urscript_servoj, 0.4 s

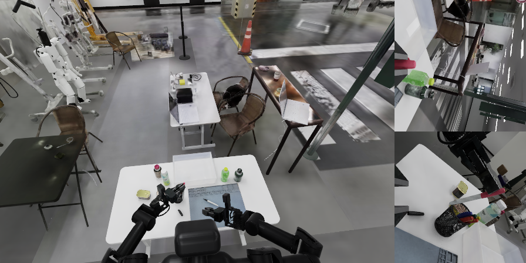R joints -20 -65 54 -124 -86 14 0, 360 -58 197, 41 82 -40, 58 -57 -58, 24. L joints -9 37 -27 -106 46 12 -16, 509 85 242, 66 -74 -10, -72 -66 22, 12. Camera -85 -9 1349, 70 -2 -71, -4 -100 -2
servoj([-0.3447, -1.1385, 0.9411, -2.1676, -1.5002, 0.2485, 0.0024]) # right
rq_move(197) # right
servoj([-0.1609, 0.6530, -0.4625, -1.8495, 0.8098, 0.2105, -0.2766]) # left
rq_move(226) # left

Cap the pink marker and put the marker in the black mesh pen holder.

servoj([-0.3419, -1.1398, 0.9421, -2.1690, -1.5026, 0.2518, 0.0027]) # right
rq_move(194) # right
servoj([-0.2544, 0.6138, -0.4474, -1.5801, 0.6193, -0.0111, -0.4118]) # left
rq_move(255) # left
